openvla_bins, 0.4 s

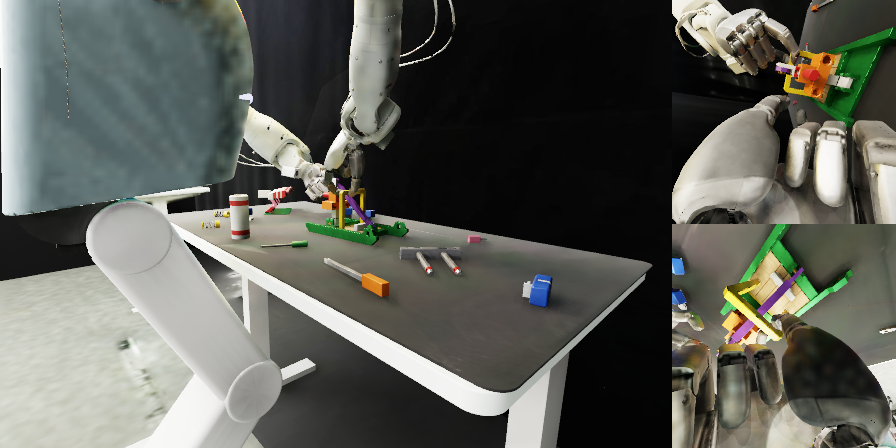R 27 -76 879, 22 87 45, 72 17 -68, 18, tips -35 -82 200, -31 -103 198, -18 -75 101, 2 -78 93, 20 -85 82. L 4 -103 1002, 28 28 -92, 46 80 38, 19, tips -44 86 194, -43 113 194, -21 77 100, 0 79 94, 18 86 83. Camera 200, 0 -98 -19

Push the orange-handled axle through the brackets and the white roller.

127 126 127 128 128 128 57 128 129 128 128 127 128 128 128 128 128 128 128 128 128 128 128 128 128 128 128 128 58 128 128 128 128 128 128 128 128 128 128 128 128 128 128 128
